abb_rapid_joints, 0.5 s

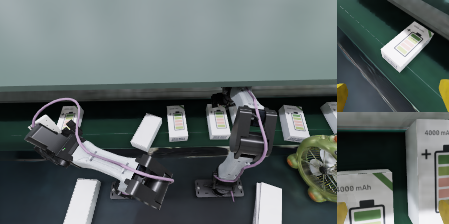R joints -10 97 69 -40 6 -12, 380 -261 109, 36 -16 -92, -1 -99 17, 93. L joints 67 57 48 -29 16 11, 162 449 226, 55 59 -59, 74 -67 2, 94. Camera -138 28 849, 54 0 -84, -2 -100 -1
T_ROB_R: MoveAbsJ [-9.6,96.8,69.2,-39.5,5.7,-11.7], vmax, fine, tool0;
T_ROB_R: g_MoveTo 93.2;
T_ROB_L: MoveAbsJ [67.2,57.0,48.0,-29.0,16.1,11.1], vmax, fine, tool0;
T_ROB_L: g_MoveTo 94.1;

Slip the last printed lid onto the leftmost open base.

T_ROB_R: MoveAbsJ [-16.6,99.8,70.6,-33.4,3.2,-21.1], vmax, fine, tool0;
T_ROB_R: g_MoveTo 94.4;
T_ROB_L: g_MoveTo 94.4;
